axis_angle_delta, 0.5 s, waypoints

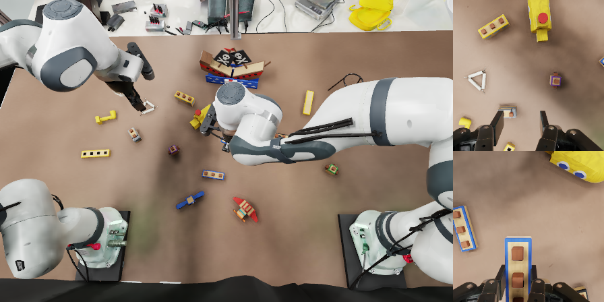R 313 12 138, 2 0 -100, 92 -39 2, 32. L 401 333 293, 1 0 -100, -83 -55 0, 49. Camera 10 0 946, 31 4 -95, 1 -100 -4

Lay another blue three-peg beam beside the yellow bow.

right position: 3.9 6.3 -1.8; rotation: -0.01 0.07 1.00 13.8; gripper: 0.0
left position: 0.0 0.0 0.0; rotation: 0.31 0.87 -0.38 0.1
